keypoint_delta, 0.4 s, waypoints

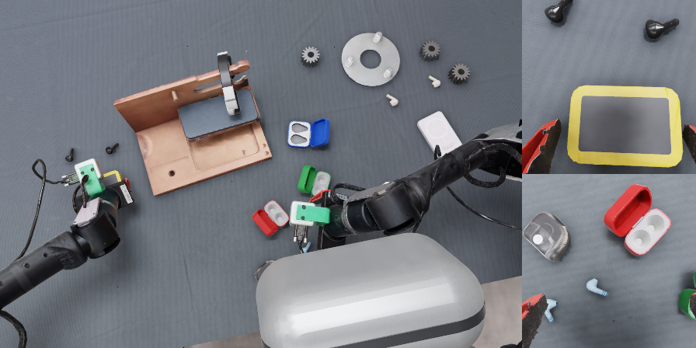R 96 922 122, -45 89 0, 11 6 99, 98. L -333 1000 219, -21 81 54, 93 1 36, 82. Camera 1024, 0 97 25, 100 0 0

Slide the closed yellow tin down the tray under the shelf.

R500500500500500496501500505 L500504501499499503498498503
